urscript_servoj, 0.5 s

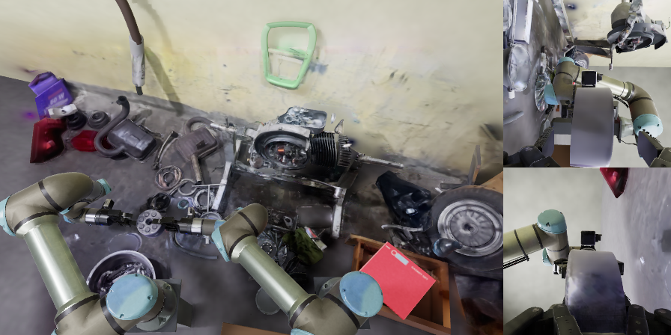R joints 130 19 46 -246 -45 -89, 367 421 258, 9 100 0, 0 0 -100, 49. L joints 127 -7 68 -62 -138 -90, 384 518 264, -9 -100 0, 0 0 100, 88. Camera -114 -8 1547, 52 -1 -85, -1 -100 0
servoj([2.2681, 0.3330, 0.8096, -4.2949, -0.7843, -1.5568]) # right
rq_move(111) # right
servoj([2.2135, -0.1279, 1.1852, -1.0763, -2.4062, -1.5691]) # left
rq_move(0) # left

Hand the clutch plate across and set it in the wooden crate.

servoj([2.2615, 0.3230, 0.8337, -4.3105, -0.7780, -1.5577]) # right
rq_move(229) # right
servoj([2.2155, -0.1212, 1.1802, -1.0759, -2.4046, -1.5686]) # left
